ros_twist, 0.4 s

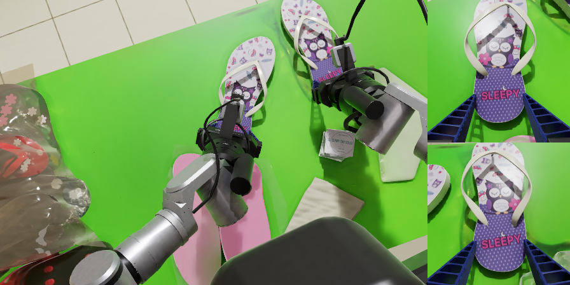R 422 -391 20, 64 -7 -76, -10 -99 0, 70. L 405 -137 21, 51 -41 -76, -62 -79 1, 72. Camera 149 29 1171, 21 -10 -97, -42 -91 0

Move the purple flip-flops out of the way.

right_twist: {linear: {x: 0.001, y: 0.000, z: -0.003}, angular: {x: 0.00, y: 0.02, z: -0.01}}
right_gripper: {position: 0.060}
left_twist: {linear: {x: 0.002, y: 0.001, z: -0.003}, angular: {x: 0.01, y: 0.01, z: 0.01}}
left_gripper: {position: 0.061}
